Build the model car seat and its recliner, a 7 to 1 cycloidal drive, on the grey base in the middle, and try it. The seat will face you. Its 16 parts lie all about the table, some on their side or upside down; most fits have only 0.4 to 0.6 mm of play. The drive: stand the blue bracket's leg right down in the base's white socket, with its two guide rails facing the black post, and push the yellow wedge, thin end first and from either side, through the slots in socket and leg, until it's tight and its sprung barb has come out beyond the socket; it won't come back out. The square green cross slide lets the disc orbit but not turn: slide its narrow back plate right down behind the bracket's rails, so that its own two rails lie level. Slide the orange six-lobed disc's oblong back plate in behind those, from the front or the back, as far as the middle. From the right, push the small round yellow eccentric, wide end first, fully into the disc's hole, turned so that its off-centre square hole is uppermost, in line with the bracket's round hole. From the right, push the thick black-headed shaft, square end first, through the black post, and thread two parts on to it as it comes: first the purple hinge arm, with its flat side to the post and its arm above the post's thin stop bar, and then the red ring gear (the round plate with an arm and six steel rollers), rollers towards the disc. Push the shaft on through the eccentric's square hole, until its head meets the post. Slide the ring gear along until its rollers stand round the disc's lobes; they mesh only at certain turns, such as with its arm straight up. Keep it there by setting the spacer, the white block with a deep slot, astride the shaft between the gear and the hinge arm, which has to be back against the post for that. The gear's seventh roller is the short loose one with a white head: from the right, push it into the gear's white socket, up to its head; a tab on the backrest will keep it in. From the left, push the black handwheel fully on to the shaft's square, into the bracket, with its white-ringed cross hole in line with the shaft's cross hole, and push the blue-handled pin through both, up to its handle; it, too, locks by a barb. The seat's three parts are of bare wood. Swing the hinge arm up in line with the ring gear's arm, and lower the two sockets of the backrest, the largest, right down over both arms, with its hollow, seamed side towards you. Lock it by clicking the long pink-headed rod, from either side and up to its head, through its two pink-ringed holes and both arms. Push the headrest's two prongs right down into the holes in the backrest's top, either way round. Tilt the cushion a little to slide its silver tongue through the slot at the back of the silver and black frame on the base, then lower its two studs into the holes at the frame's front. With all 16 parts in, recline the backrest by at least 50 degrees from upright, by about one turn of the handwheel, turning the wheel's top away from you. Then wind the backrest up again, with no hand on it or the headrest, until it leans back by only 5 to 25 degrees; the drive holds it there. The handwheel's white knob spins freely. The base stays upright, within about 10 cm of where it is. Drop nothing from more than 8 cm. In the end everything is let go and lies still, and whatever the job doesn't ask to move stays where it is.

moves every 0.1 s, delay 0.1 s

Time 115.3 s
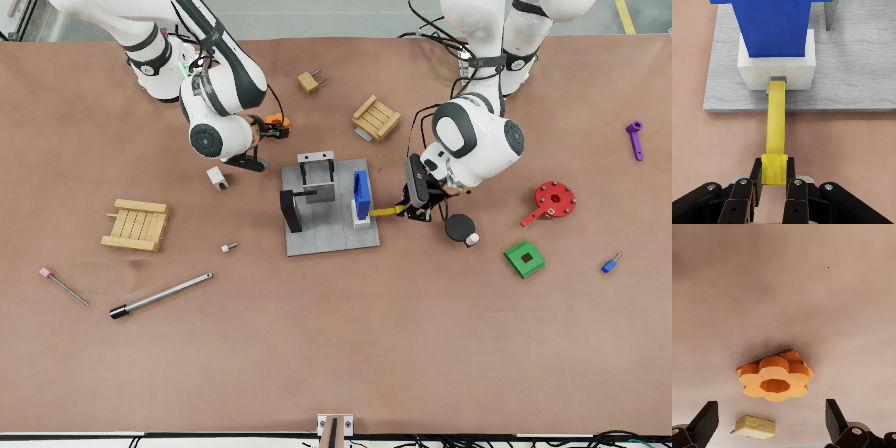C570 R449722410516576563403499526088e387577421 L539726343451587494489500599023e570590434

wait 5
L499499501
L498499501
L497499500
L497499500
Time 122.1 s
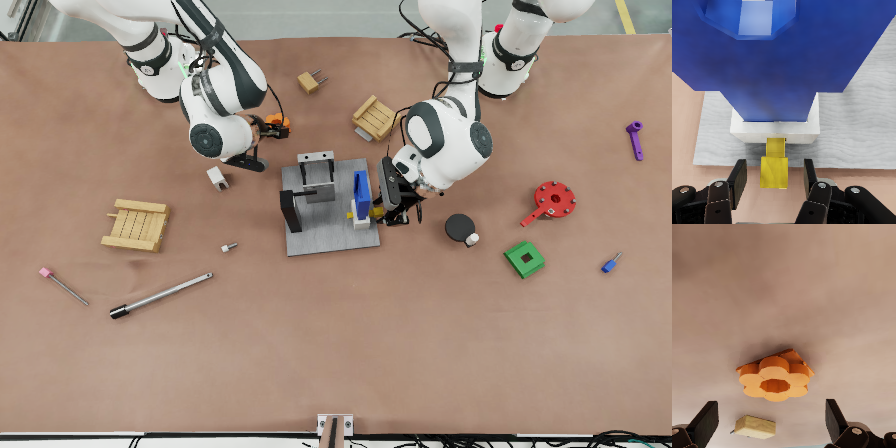C570 R449722410516576563403499526088e387577421 L523726342452587493487500599052e565595436

L501497501
L500497502
L500497503
L500497503
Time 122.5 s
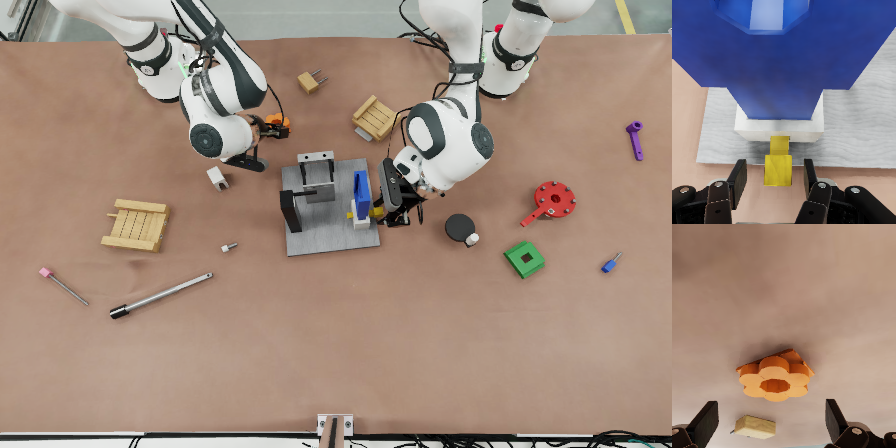C570 R449722410516576563403499526088e387577421 L524726341451587493486500599052e566595435

L501498503
L503483503
L504468503501501501500
L518452500502498498537
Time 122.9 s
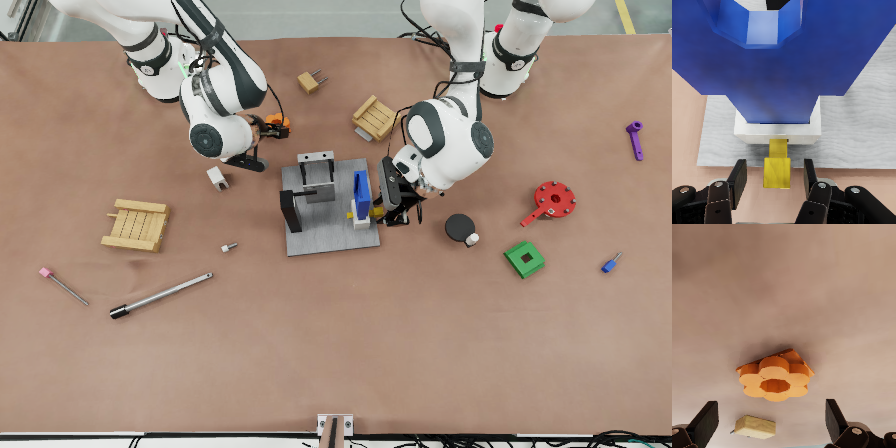C570 R449722410516576563403499526088e387577421 L523724341452587494488500599052e567593436

L532442499503495496537
L542453499503494495535
L545468501504494495521e532471507
L546483502504494495507e525480503
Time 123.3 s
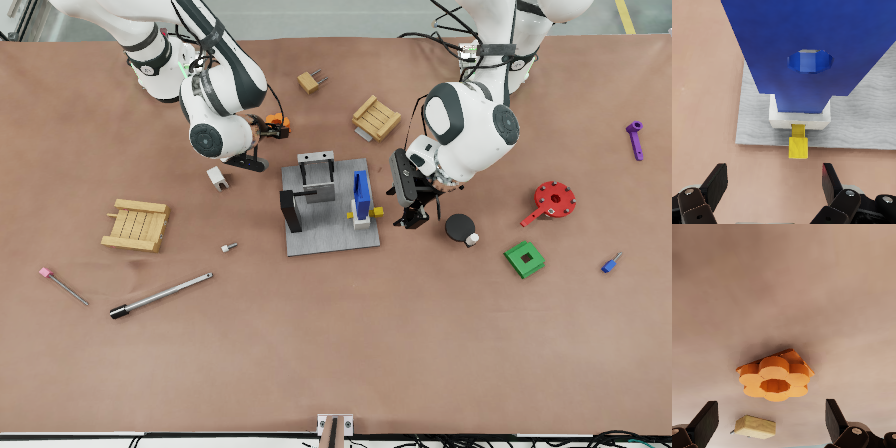C570 R449722410516576563403499526088e387577421 L532709337456590493485500599085e575585437

L532493503503496496500
L532497499502496496500
L535498495502495495500
L542498491503494494500
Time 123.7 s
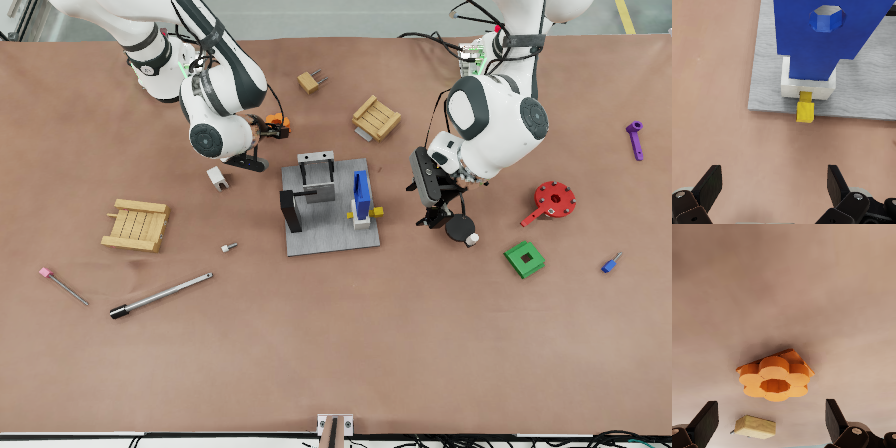C570 R449722410516576563403499526088e387577421 L544706336460592494481499598089e581580437

L533497493502495496500
L533497493503496496500
L535498494504496496500
L541498493504495495500
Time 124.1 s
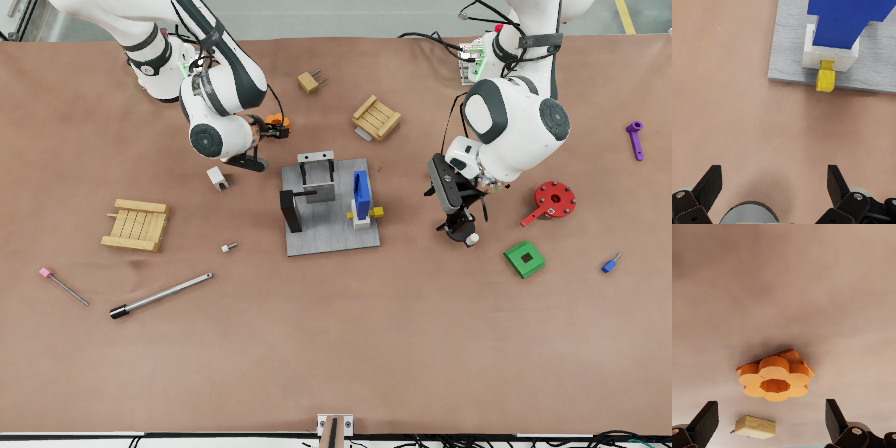C570 R449722410516576563403499526088e387577421 L555706332466594492476499597089e582580436

L532498494503496496500e503500495
L533499494503496495500e502501494
L534500493504495495500
L539499491504495495500
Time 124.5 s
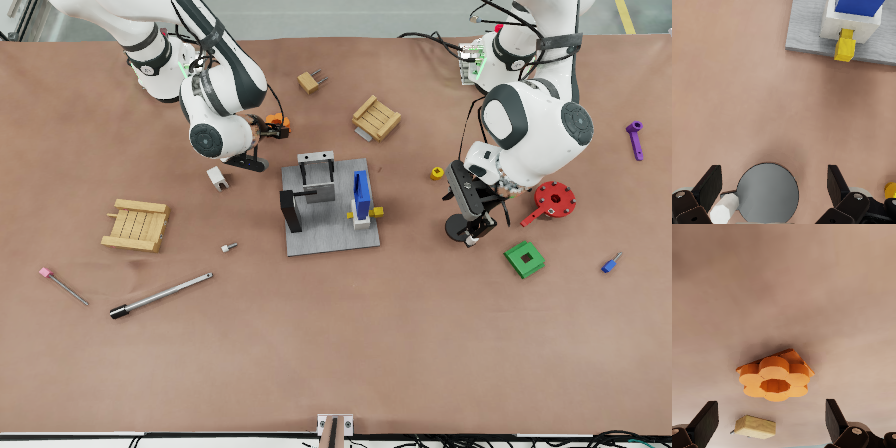C570 R449722410516576563403499526088e387577421 L567706329471595493473499596089e584580434

L530498493503496496500
L533498491503496495500
L535499490503495494500
L540500488504495493500
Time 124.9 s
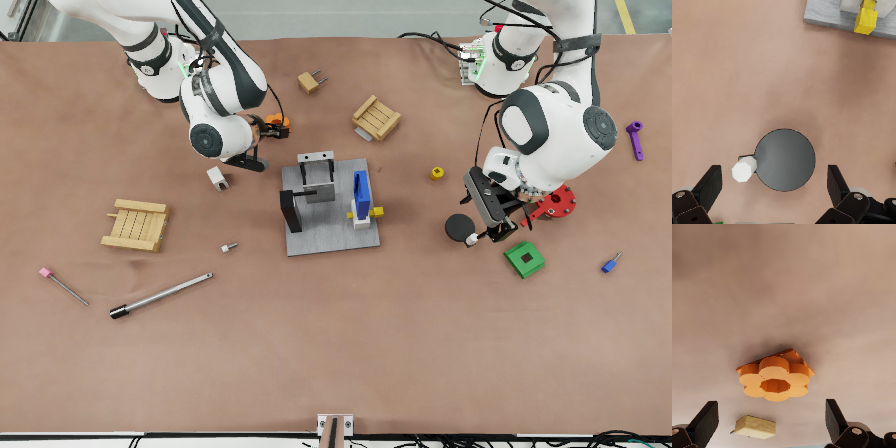C570 R449722410516576563403499526088e387577421 L577705327475596493469499595089e585579431

L532500489504496494500e493509489
L535501487503496493500e491511487
L537502485503495492500
L541504484504495492500
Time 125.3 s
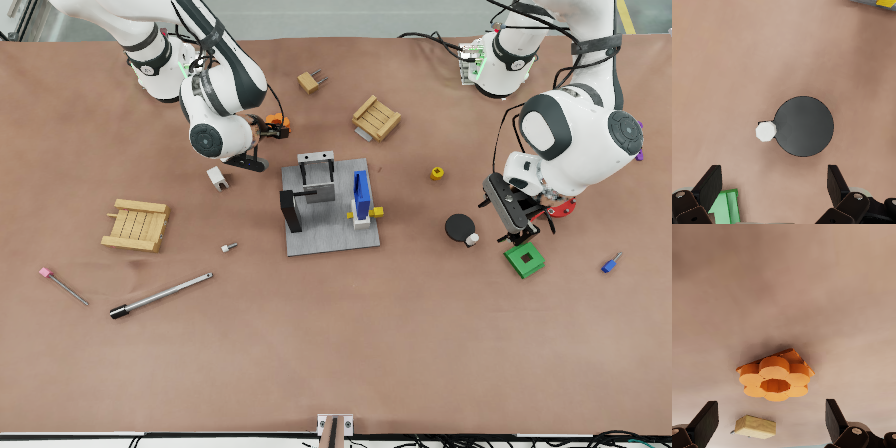C570 R449722410516576563403499526088e387577421 L589705324479597494465498594089e587580428

L531504487504496493500
L534506486504496492500
L536507485504495491500
L542509483504495490500
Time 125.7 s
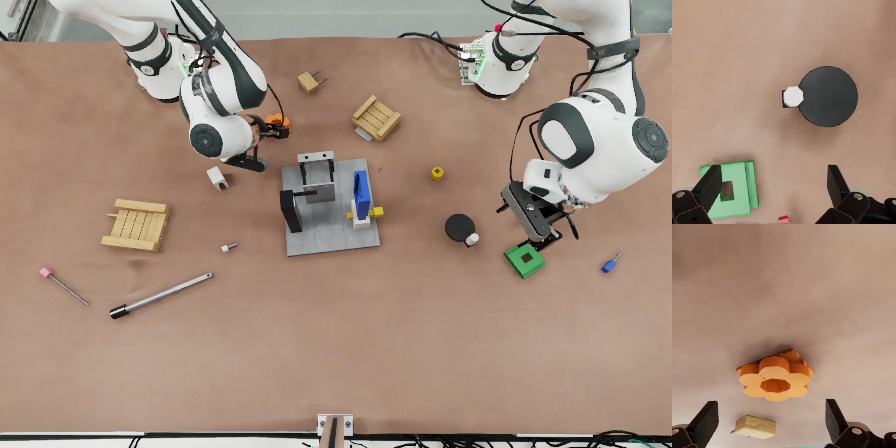C570 R449722410516576563403499526088e387577421 L599705321483598495461498592089e587581425

L532508486503496491500e487519481
L533511486504496491500e488521479
L534514486504495492500
L539516484504495491500
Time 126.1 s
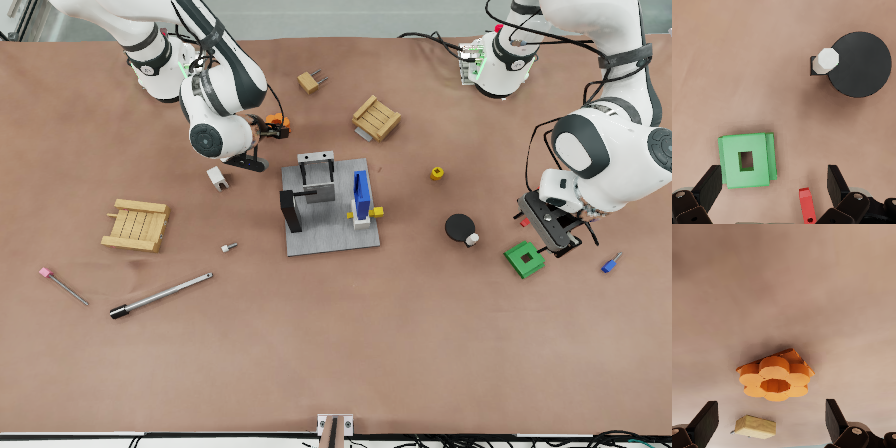C570 R449722410516576563403499526088e387577421 L610707318489599496457499590089e587584420

L532514487504496492500
L525520489504497492500
L517525491504497493500
L514528492504497493500
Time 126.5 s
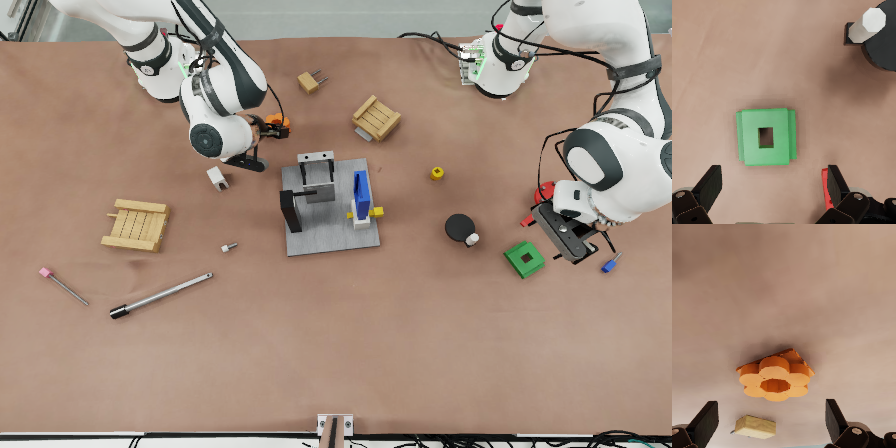C570 R449722410516576563403499526088e387577421 L620711315493600497454500589089e587588414

L513527492503497494500
L511523491502497494500
L507520491501497496500
L504518491500498497500
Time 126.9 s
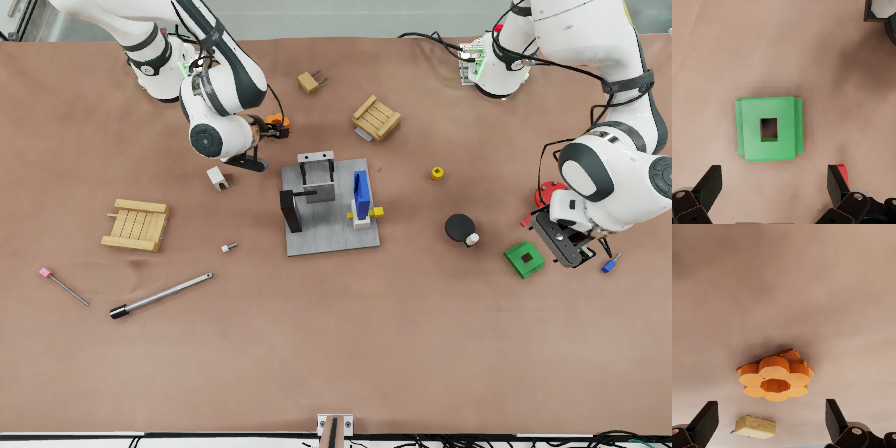C570 R449722410516576563403499526088e387577421 L623717315497600500453499588089e586592411

L501517491499498498500
L500517491499498498500
L500517491
L501517491e491517490
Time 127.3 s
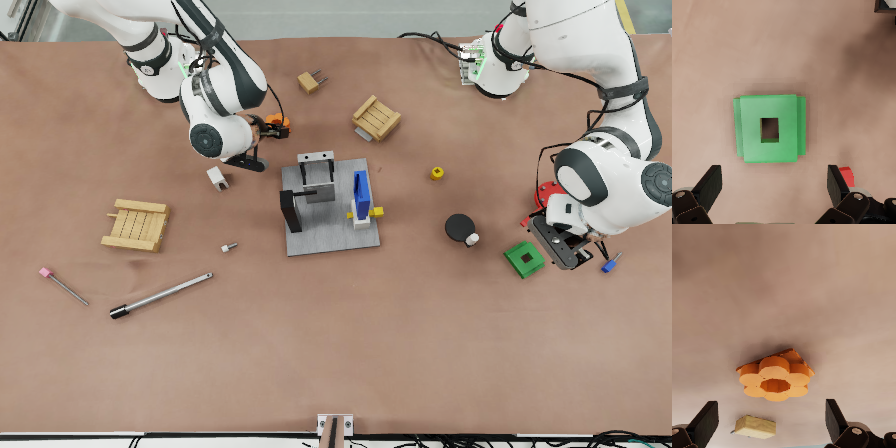C570 R449722410516576563403499526088e387577421 L624720315499600501453499588089e585594409

L501514491e492515491
L501512492
L501509492
L501507493
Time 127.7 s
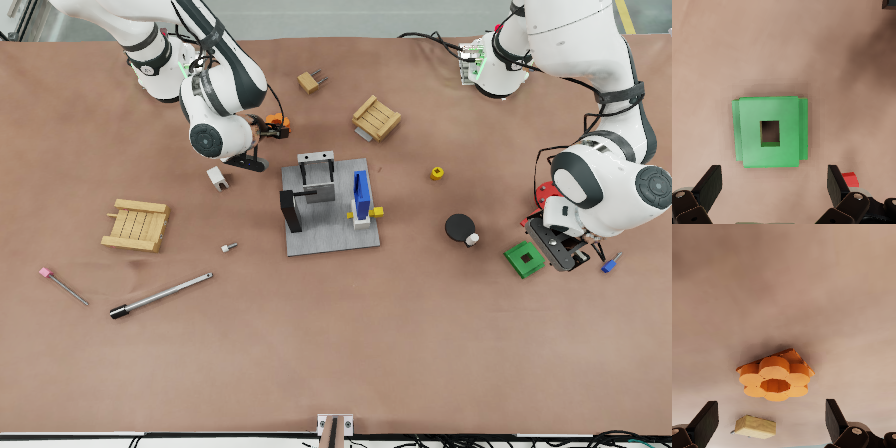C570 R449722410516576563403499526088e387577421 L624722314499600501453499588089e585595408

L501507493
L501507493
L501507494
L502506496
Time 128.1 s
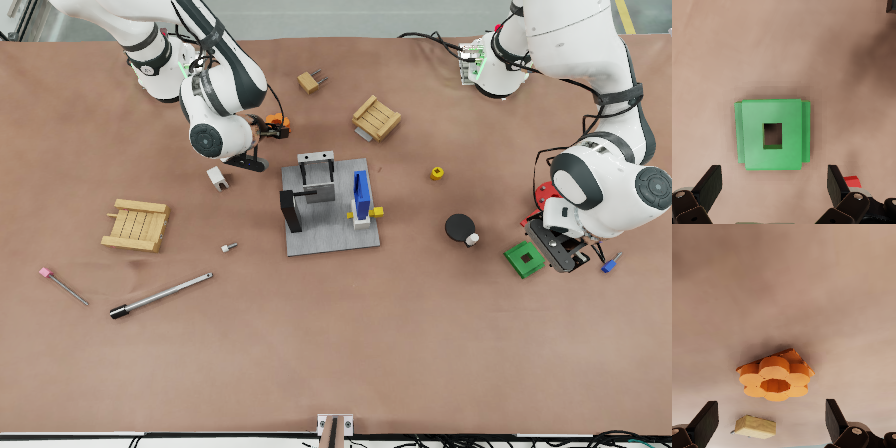C570 R449722410516576563403499526088e387577421 L623722313499600500452499588089e585595407

L502504498
hold
L500498501
L499496502
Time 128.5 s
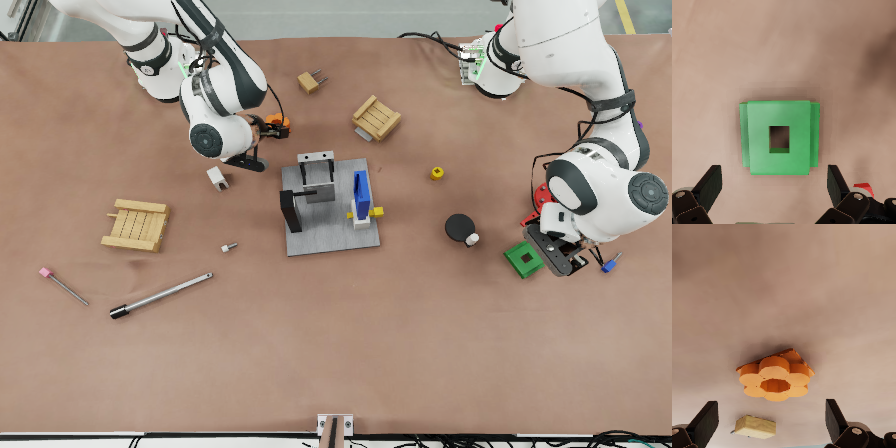C570 R449722410516576563403499526088e387577421 L624725312501600499451501587089e583598406

L498496503
L497497504
L496498504
L497499503
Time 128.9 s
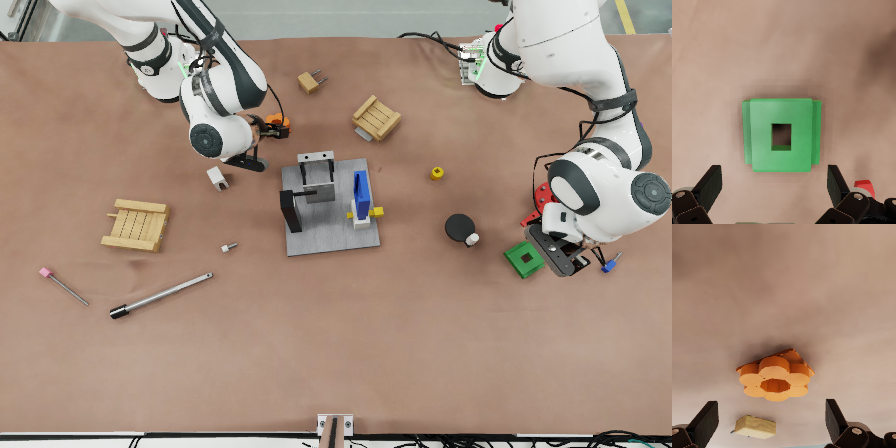C570 R449722410516576563403499526088e387577421 L625724312501600500451501587089e583598406

L498499503
L499500503
L500499503
L500499503
L500502503
L499505502
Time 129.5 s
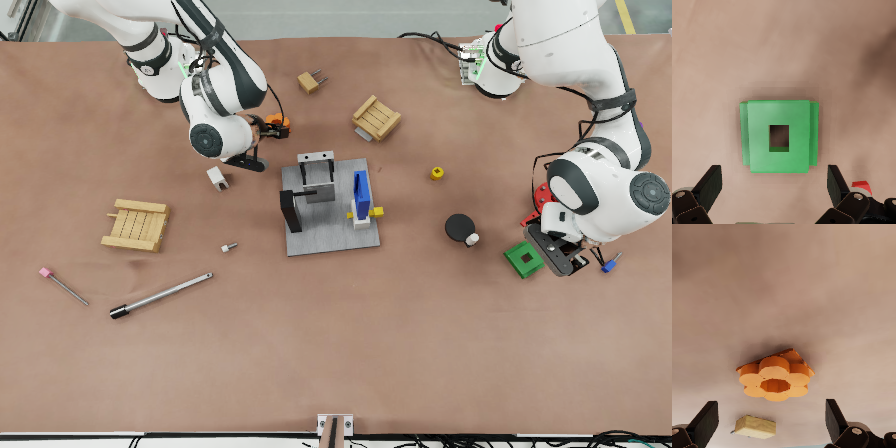C570 R449722410516576563403499526088e387577421 L624724312501600500451500587089e582598406

L498508501
L498511500
L499514500
L501516499
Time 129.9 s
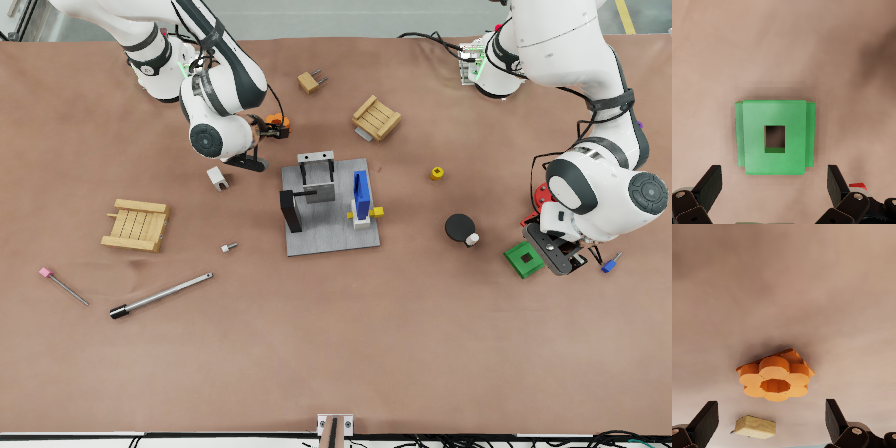C570 R449722410516576563403499526088e387577421 L623725313500600501451499587089e582599406

L503517497
L505518495
L507519494
L507520493
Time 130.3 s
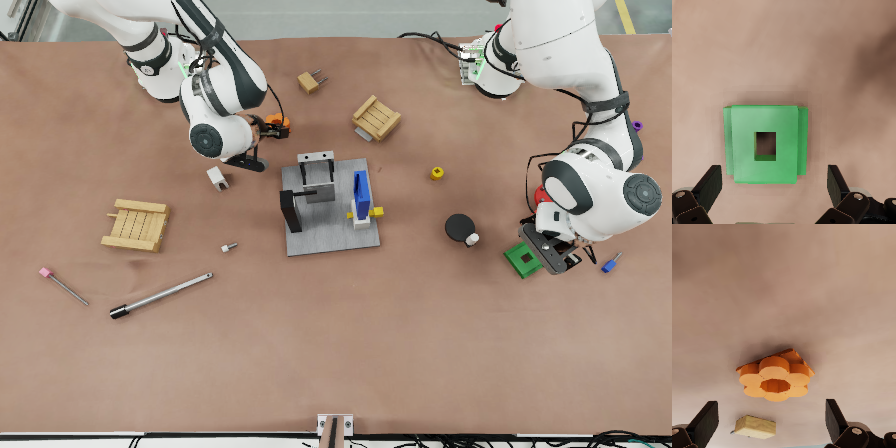C570 R449722410516576563403499526088e387577421 L622728315498600501450498586089e582599406

L508520493499502498500
L508519492499502498500
L507516491499503498500
L507515490498503498500
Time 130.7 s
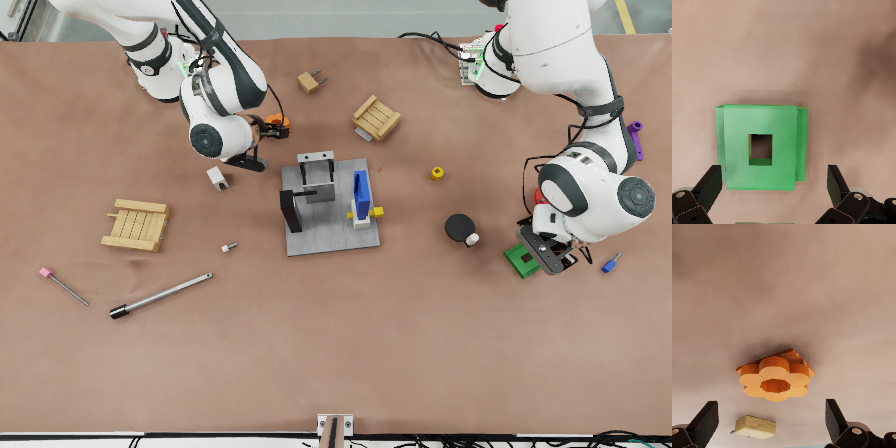C570 R449722410516576563403499526088e387577421 L622731315498600502449497586089e582600405

L506514489498503498500
L506515489498503498500
L507515489498503498500
L507514489498503498500
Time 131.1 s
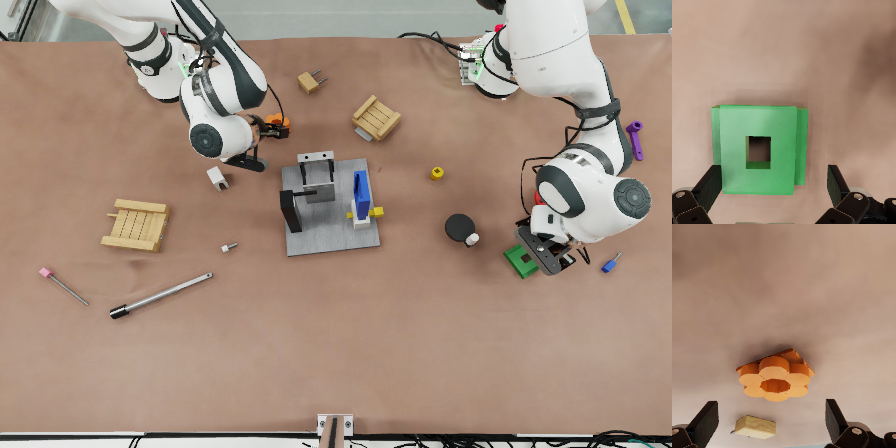C570 R449722410516576563403499526088e387577421 L622733316498600502448498586089e582601404

L507513489498504498500
L507511489498504498500
L506510488498504499500
L506509488498503499500
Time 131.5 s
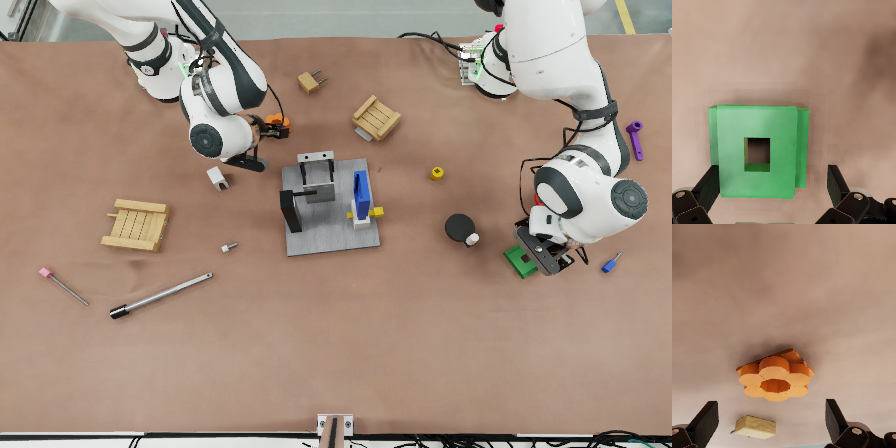C570 R449722410516576563403499526088e387577421 L622734316499600502449498586089e582602404

L506509489499503499500
L506508491499502498500
L504506493
L502505497
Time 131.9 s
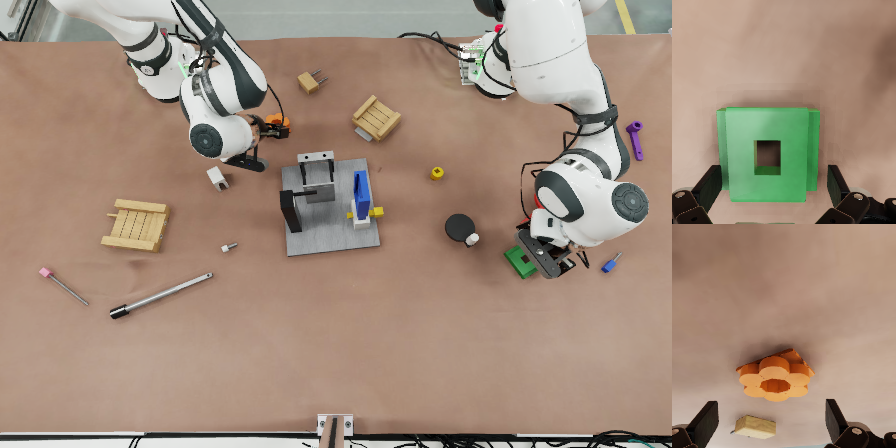C570 R449722410516576563403499526088e387577421 L624735313499600500450499587089e582604402

L500502499
hold
L499497501
L499496501
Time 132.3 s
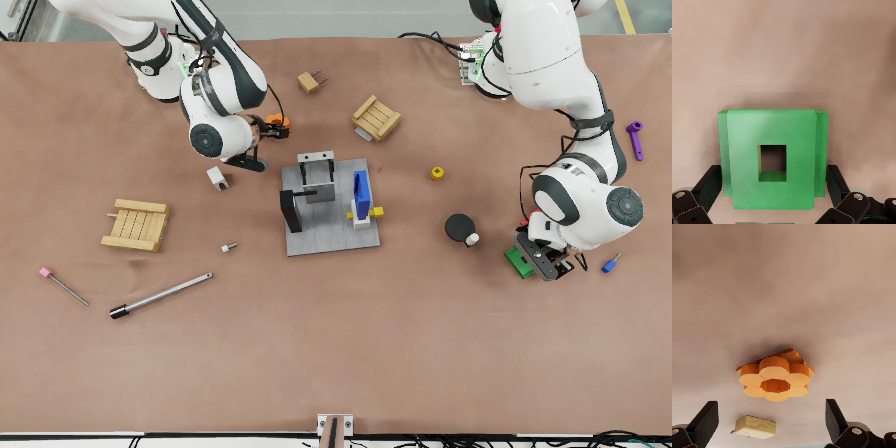C570 R449722410516576563403499526088e387577421 L624737313501600501451500587089e582605401

L499496502
L499496502
L499496502
L499496502
L498497502
L498497502
L497498503
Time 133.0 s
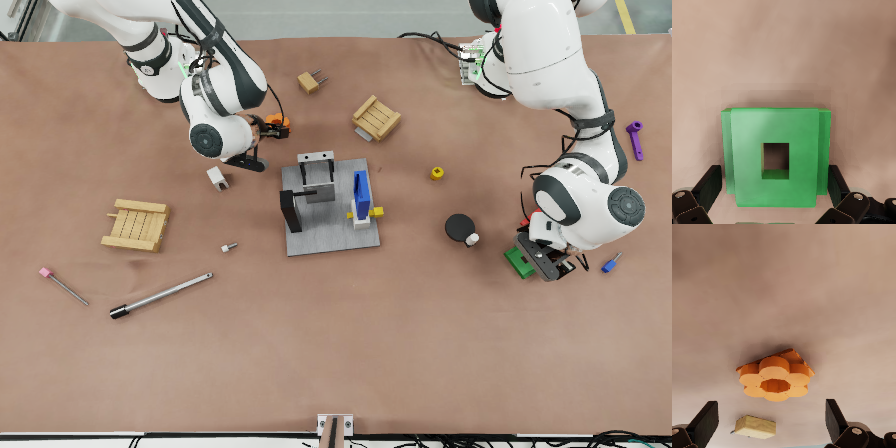C570 R449722410516576563403499526088e387577421 L624737312501600500451500587089e582605401

L497498503
L498498503
L499499503
L500499504
L500500503
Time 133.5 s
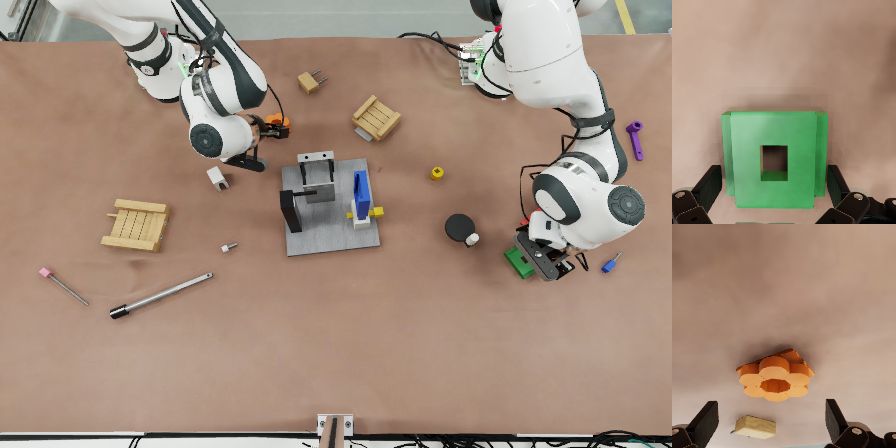C570 R449722410516576563403499526088e387577421 L624736312500600500451500587089e582605402

L500500502
hold
hold
hold
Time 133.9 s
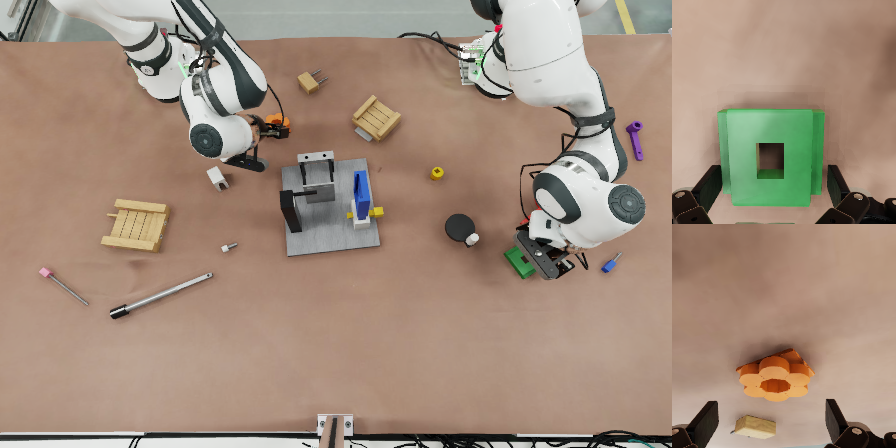C570 R449722410516576563403499526088e387577421 L624736313500600500451500587089e582604402

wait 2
L500500500500500500460
L500500500500500500460
L500500500500500500460
L500500500500500500460
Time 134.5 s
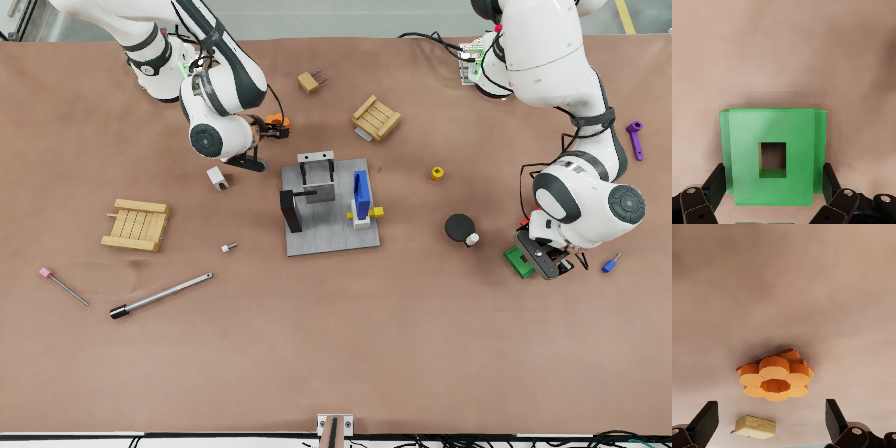C570 R449722410516576563403499526088e387577421 L624736313500600500451500587080e582604402

L500500500500500500460
L500500500500500500460
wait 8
L500483500500499501490
L499466500
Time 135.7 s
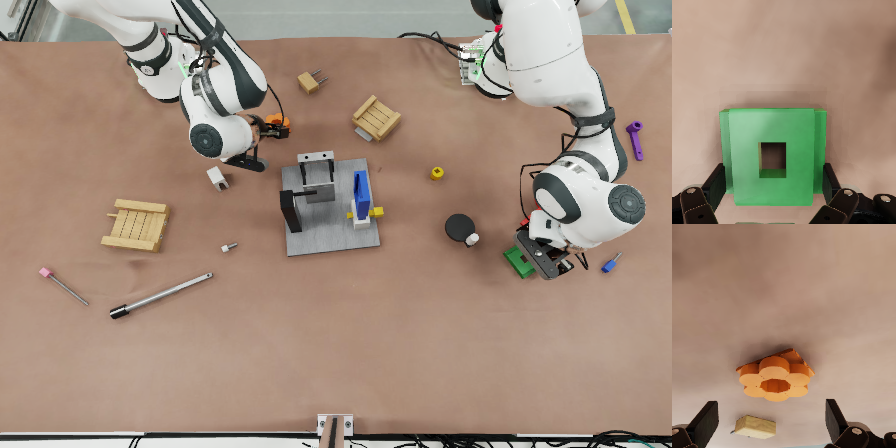C570 R449722410516576563403499526088e387577421 L624736313500600500451500587080e582604402

L496455501500491506490
L492450504501484510490
L490451507502479512490
L489452508502478513490
